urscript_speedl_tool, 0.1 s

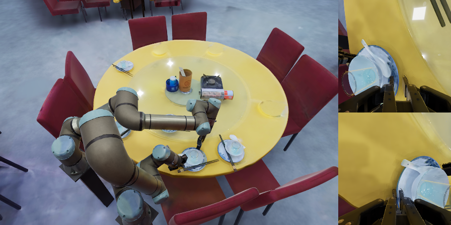R 66 1097 527, 39 89 23, 78 -45 43, 7. L 177 1087 649, -24 87 -43, 41 50 76, 20. Camera 1127, -1 76 65, 100 1 0

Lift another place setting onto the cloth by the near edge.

speedl(in_tool([0.000, 0.000, 0.000, 0.00, 0.00, 0.00]), a=5) # right
rq_move(254) # right
speedl(in_tool([0.000, 0.001, 0.011, 0.00, 0.00, 0.00]), a=5) # left
rq_move(196) # left
